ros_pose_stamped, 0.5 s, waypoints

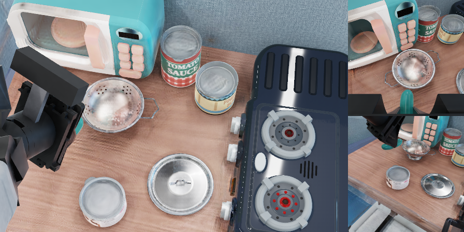R 309 71 72, 73 -22 -65, -36 -93 -9, 18. Camera -11 -161 793, 47 10 -88, 21 -98 0
pose: {position: {x: 0.3093, y: 0.0712, z: 0.0715}, orientation: {x: 0.890, y: -0.183, z: 0.416, w: 0.037}}
gripper: {position: 0.0178}

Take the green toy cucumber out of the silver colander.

pose: {position: {x: 0.2844, y: 0.0726, z: 0.0351}, orientation: {x: 0.905, y: -0.167, z: 0.389, w: 0.052}}
gripper: {position: 0.0000}
